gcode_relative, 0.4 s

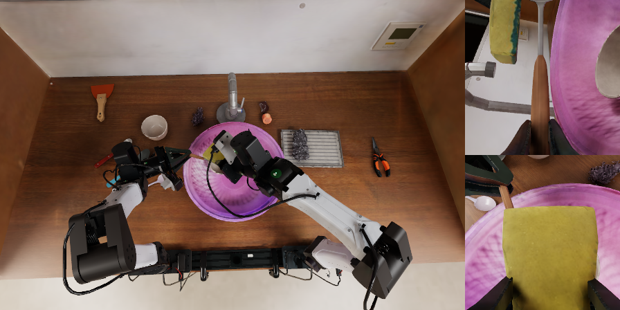R 288 37 207, 44 54 -72, 76 -65 -2, 43. L 319 150 170, 39 -91 -11, -25 1 -97, 12. Camera 28 25 915, 36 -2 -93, -3 -100 1

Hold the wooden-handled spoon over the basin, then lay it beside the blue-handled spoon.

T1 G91 G1 X-0.5 Y0.0 Z-1.8 A-0.3 B0.2 C0.3 S32.5
T2 G91 G1 X0.6 Y-0.1 Z0.0 A-0.2 B-0.1 C-0.1 S0.0
